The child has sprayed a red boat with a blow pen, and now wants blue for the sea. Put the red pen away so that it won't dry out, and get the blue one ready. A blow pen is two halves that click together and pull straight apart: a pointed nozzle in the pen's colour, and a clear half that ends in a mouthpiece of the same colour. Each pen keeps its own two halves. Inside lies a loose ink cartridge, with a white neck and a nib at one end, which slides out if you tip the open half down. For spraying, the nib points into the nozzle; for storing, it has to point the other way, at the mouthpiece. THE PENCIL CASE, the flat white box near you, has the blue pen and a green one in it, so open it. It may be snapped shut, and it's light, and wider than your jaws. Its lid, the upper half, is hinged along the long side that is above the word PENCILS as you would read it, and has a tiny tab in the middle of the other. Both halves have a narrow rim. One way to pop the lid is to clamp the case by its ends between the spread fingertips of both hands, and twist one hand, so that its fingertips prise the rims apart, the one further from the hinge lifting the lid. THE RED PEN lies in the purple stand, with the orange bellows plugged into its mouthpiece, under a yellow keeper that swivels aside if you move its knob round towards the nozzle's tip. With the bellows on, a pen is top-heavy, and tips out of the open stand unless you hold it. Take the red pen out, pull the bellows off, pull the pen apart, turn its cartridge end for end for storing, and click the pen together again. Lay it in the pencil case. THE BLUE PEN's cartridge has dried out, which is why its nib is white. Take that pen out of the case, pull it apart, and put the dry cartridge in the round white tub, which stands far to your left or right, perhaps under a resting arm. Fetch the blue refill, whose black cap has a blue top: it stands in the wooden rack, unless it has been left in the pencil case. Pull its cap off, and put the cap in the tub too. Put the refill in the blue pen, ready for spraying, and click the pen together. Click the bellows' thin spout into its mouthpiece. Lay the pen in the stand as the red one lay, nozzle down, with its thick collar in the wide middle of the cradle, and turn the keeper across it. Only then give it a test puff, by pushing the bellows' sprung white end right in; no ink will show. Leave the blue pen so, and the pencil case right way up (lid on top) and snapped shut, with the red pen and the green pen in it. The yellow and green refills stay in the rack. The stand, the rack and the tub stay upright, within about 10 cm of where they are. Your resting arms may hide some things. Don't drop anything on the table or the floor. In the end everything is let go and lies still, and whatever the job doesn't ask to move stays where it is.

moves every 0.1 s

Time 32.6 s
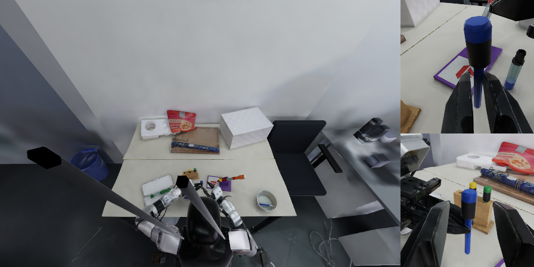C548 R507718341433501574574502567036e560728269 L505730344589524540541499409007e433706294

R485510513497500497500
R488508512
R489506512
R493505508
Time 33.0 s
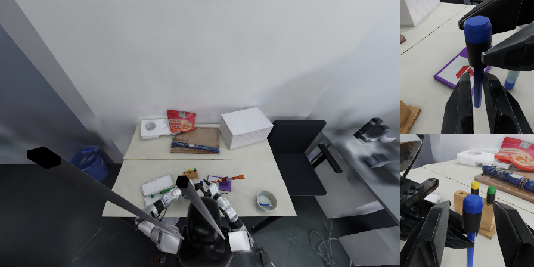C548 R502720346433504574574503567036e556729275 L505730344589524540541499409007e433706294

R497504504
R499503501
R499502501
hold
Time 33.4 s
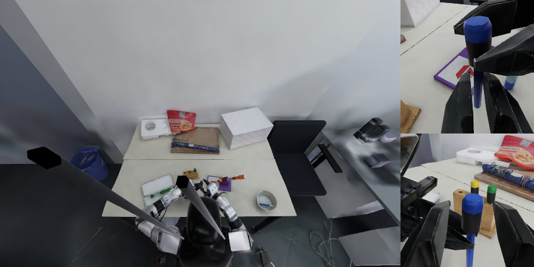C548 R501720347433505574574503567036e556729275 L505730344589524540541499409007e433706294

hold
hold
hold
hold
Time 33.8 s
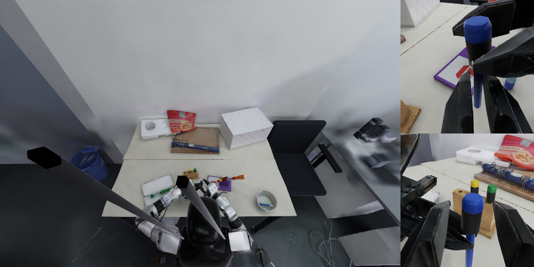C548 R501721347433505574574502567036e556729276 L505730344589524540541499409007e433706294

R500500500500500500465
R500499500500500500465
R500499500500500500479
R500499500499499500485
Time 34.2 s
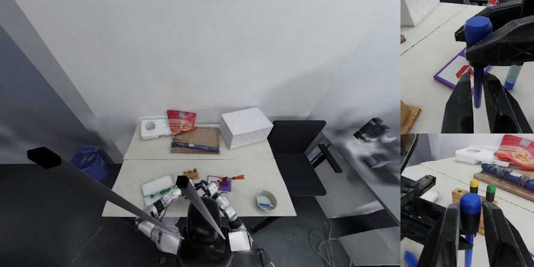C548 R501721347433505574574502567016e556729276 L505730344589524540541499409007e433706293

R500494500499499500485
R500489501500500500485
R500485500
R500483500
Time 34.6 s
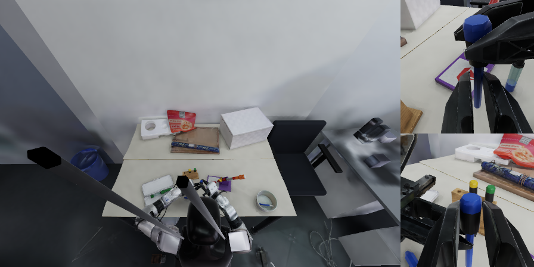C548 R501720347433508574575502567016e556728277 L505729344589523540541499409007e433706294

R499473500 L500503499
R498464501502499503490 L500505499
R498464500503499503490 L500507498
R498467499505499504490 L499512497497500503494
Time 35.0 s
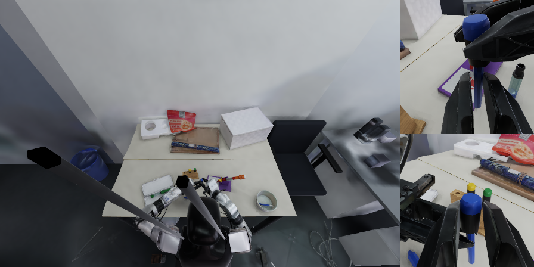C548 R502716348434514574575502566016e555727282 L506725345590518541541501409007e433706294

R516466500502501504490 L498516496496500504494
R535463501499504504490 L497518497495500505494
R555460502496508502490 L496520497495499506494
R570462506495513499490 L490526501494496508494
